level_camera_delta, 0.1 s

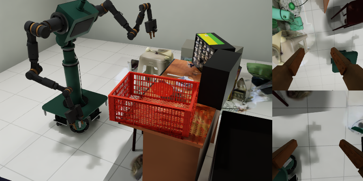R -445 1197 1549, 28 95 -16, -47 -1 -88, 72. L 153 712 2270, 16 98 -8, -55 2 -84, 44. Base. Camera 826, 0 50 87, 100 0 0

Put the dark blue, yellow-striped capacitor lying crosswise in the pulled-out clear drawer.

R500500500 L500500500500500500499 B501499499
